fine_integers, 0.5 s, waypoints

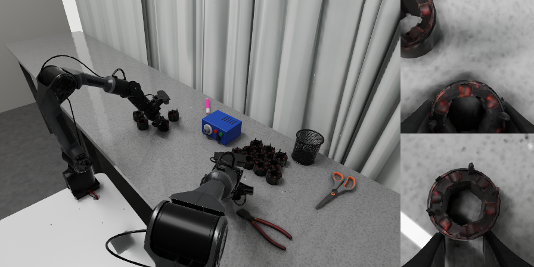R 282 -133 23, 36 31 -88, 63 -77 -1, 28. L 355 301 22, 47 -14 -87, -27 -96 0, 46. Camera -119 -447 626, 54 59 -60, 74 -68 1
28181,-13287,2266,-27223,-9716,-6791,2825,35499,30060,2202,29443,-4075,7607,4575

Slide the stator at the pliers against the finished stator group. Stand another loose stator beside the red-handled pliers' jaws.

32635,-9929,3327,-27149,-9661,-7249,2783,35451,29577,3916,29359,-4187,7804,2979
